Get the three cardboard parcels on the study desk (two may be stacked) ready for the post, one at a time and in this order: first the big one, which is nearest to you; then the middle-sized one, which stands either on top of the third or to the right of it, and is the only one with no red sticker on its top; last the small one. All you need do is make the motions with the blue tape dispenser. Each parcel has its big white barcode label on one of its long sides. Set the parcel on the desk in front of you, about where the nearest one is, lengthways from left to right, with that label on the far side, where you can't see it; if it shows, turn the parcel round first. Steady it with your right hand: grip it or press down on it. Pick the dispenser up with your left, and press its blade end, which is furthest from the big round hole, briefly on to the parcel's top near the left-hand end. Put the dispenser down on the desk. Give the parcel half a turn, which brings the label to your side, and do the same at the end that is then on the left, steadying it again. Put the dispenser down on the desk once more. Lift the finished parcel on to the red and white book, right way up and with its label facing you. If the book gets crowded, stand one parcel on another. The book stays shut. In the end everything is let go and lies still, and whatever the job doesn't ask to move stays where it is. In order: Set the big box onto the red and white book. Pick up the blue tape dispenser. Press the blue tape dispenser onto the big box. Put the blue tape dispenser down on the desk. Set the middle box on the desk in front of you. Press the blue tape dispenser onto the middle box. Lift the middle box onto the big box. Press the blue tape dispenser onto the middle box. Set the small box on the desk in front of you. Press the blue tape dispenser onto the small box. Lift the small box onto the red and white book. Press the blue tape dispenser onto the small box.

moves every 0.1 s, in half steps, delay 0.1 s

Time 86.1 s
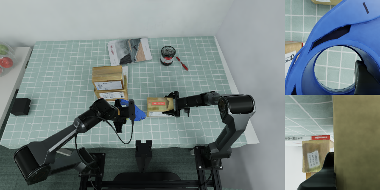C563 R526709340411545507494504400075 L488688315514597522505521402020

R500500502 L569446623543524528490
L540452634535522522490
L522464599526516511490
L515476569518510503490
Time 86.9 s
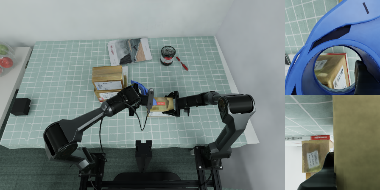C563 R526709340411545506495504400075 L497687335503593538488538408020

L509526516508502496490
L505522512
L504520510
L502518508
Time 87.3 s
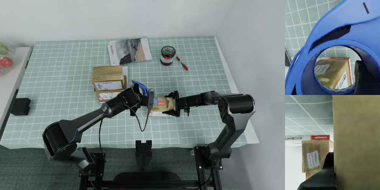C563 R526709340411545506495504400075 L498688336505592540489540409020

L502516508
L502516508502504504490
L502516508502504504490
L502516508502504504490
L502516508
L502516508
L502516508
L502516508
L502516508
L502516508
L502516508
L500500508
L498482508
L490464494
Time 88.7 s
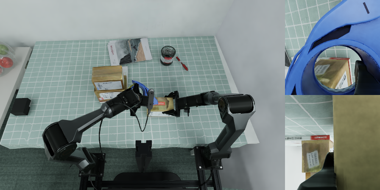C563 R526709340411545506495504400075 L498688336505592540489540409020

L483446479
L463466440494492490490
L450488406489482475490
L432502409480468455490
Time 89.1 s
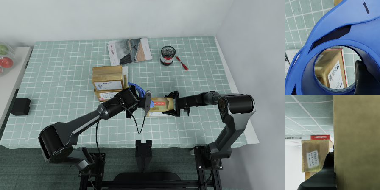C563 R526709340411545506495505400075 L490686326502594533492533406020

L413506428473456443490
L407520478475454439490
L407538516479456441490
L432564539492470456490
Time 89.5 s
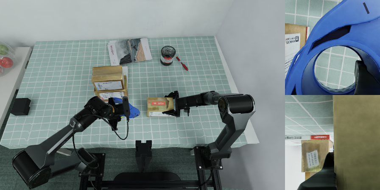C563 R526709340411545506495505400075 L471694317520597514526508404020

L454582548505482470490
L478574545517492487490
L488564542520496495490
L494542538522498499490
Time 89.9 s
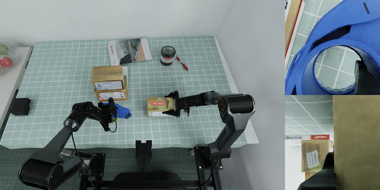C563 R526709340411545506495505400075 L465709319531594512535501406020

L496528534520500501490
L499518532518500501490
L499514530514498501490
R498488506500504498490 L499506528514498501540
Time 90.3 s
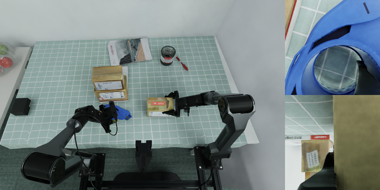C563 R526709340411545506495505400075 L465715320531594515534504406020

R495476512500506498490 L499498526512498501540
R484450543500516496490 L499494524512498501533
R471428571502522498490 L499494520510498500513
R455418604502528500490 L497486518508498500500
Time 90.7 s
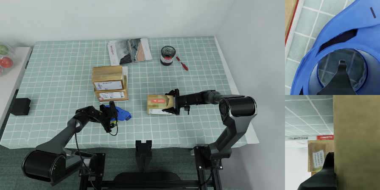C563 R526705346414549513488505401075 L465715321531594517534506406063

R446420624502532504490 L495476516508498500500
R438434639502536506490 L491458514508500502500
R433450643502536508490 L489440514508502502500
R426480641502532510490 L481424511508508506500
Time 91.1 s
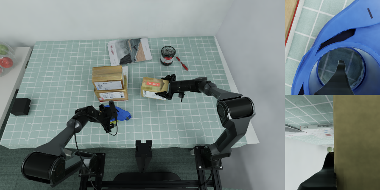C563 R517696369418549529471508405075 L465712320531594516534505406063

R420498637501528512490 L476416505506512510500
R404506622501518514490 L464414494506512510500
R389506609501508514490 L452418488506510510500
R368486582501492512490 L458436490506508508538
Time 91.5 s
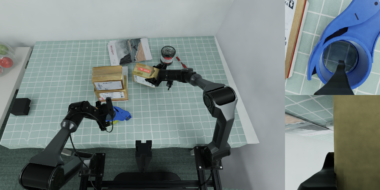C563 R504701390420546539460507409075 L460701318529595513529504404063

R353470559501480512490 L470454497508508506537
R350460533502468508490 L484472505510504504523
R351460515500458506490 L489480514510502504505
R382476501498462504490 L491482516510500504500
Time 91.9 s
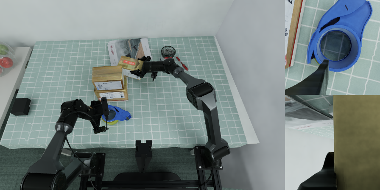C563 R480699401413542528472507404075 L458697316528595511526503403099

R410494492498470502490 L493482518512500505500
R446508490498482500490 L493484518512500503500
R470510493500492500490 L493484518510500502500
R486504495 L495486514510500502500
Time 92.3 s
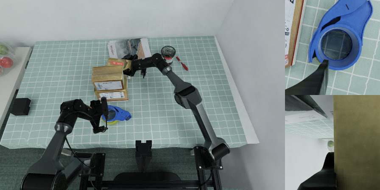C563 R468704400411543515485504401075 L457696316527595512526505403099

R490494498 L498490510506500502500
R490488498 L498496506
R490490496 L498498504
R492490498
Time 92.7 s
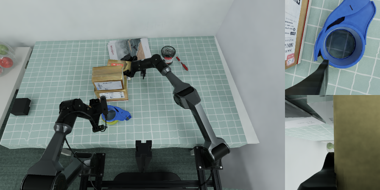C563 R468705400411543515485505401075 L457695317526595514525507403099

R492490498
R492490498
R492490496
R492490496
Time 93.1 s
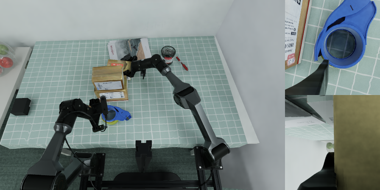C563 R468705400411543515486505401075 L457695317526595514525507404099

R494490498
R496492500
R496492500
R496492500
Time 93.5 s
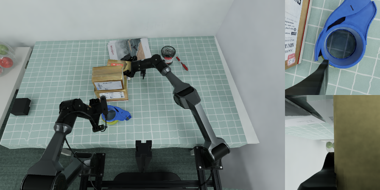C563 R467705399411542515486505401075 L457695317526595514525507404099

R498492500
R498494500
R498494500
R500494500
R500494502
R502494502
R502494502
R500496502
R500496500
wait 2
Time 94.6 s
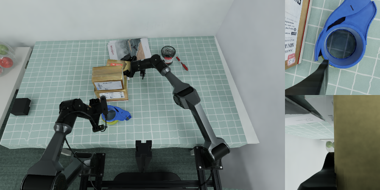C563 R467705399410542515486506401075 L457695317526595514525507404099

hold
R500498500500500500517
R500498500500500500517
R500496500500500500512
R502498498
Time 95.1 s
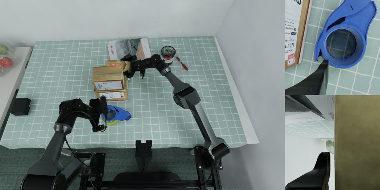C563 R467702399410540516486506401090 L457695317526595514525507404099

R512488497
R520474495
R535456490
R551446488
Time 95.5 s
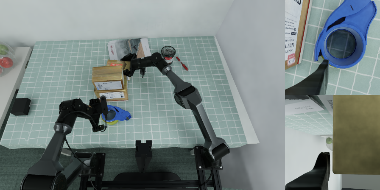C563 R468696398410540516485507401090 L457695317526595514525507404099

R569458475496500498505
R582472462496498498505
R574492459498498496508
R562502465498498496506
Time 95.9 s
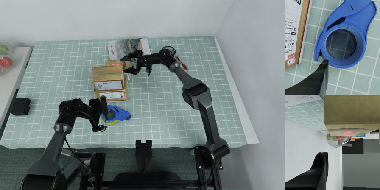C563 R479687394410540517484506401097 L457695317526595514525508404099

R537510478
R521514489
R510518494
R508518496
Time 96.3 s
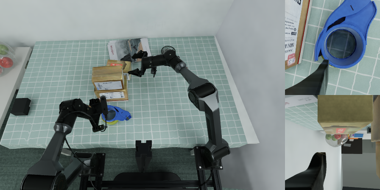C563 R482686391410540517484506401099 L457695317526595514525508404099

R510518496
R508514498
R506512498
R502508500
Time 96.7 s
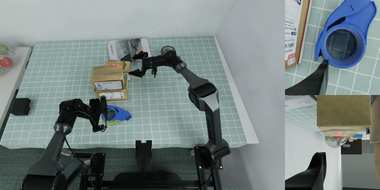C563 R483687391410541516485506401099 L457695317526595514525508404099

R500508498
R500506500
R500506500
R500504500
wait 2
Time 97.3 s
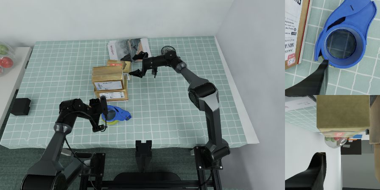C563 R483687391410541516485505401099 L457695317526595514525508404099

hold
hold
hold
hold
